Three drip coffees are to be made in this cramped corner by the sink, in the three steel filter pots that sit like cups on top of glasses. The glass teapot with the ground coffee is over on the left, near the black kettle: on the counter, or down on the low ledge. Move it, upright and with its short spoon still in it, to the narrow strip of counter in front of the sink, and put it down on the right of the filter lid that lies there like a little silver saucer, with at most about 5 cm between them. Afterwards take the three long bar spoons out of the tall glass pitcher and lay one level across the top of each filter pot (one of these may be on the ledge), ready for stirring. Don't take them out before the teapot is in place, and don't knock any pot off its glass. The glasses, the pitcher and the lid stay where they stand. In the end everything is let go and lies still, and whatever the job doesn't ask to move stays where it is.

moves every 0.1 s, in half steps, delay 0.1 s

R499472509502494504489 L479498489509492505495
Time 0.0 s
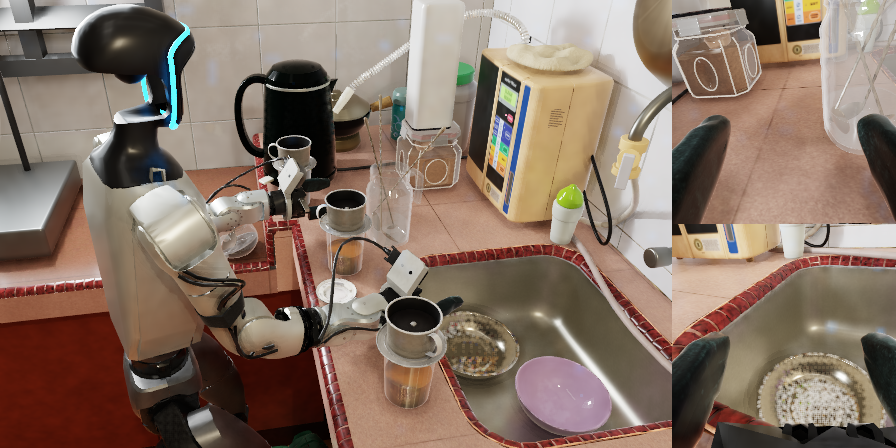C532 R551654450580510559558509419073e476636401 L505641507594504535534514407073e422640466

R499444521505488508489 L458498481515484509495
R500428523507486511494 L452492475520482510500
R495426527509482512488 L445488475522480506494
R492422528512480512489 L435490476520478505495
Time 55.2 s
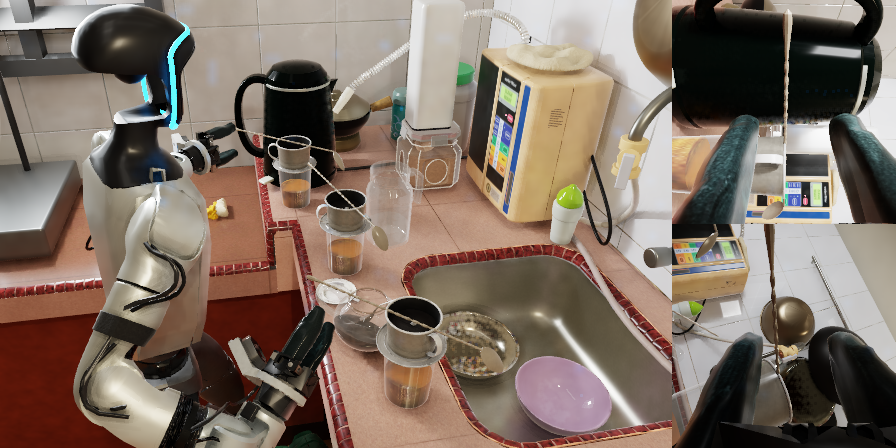C532 R502626397550451572476413457035e445622361 L451622533558501581500400502040e415641455

done
